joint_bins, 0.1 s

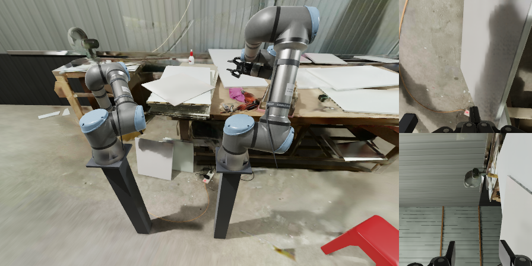R joints -102 -119 -90 -143 194 -83, 642 -312 1126, 44 90 3, 1 3 -100, 53. L joints -60 -167 -74 -51 75 -54, 620 425 512, -19 -40 -90, 98 -10 -16, 0. Camera -571 -171 1483, 78 4 -62, 5 -100 0

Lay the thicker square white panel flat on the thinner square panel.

128 128 128 128 128 128 152 128 117 148 121 133 128 2
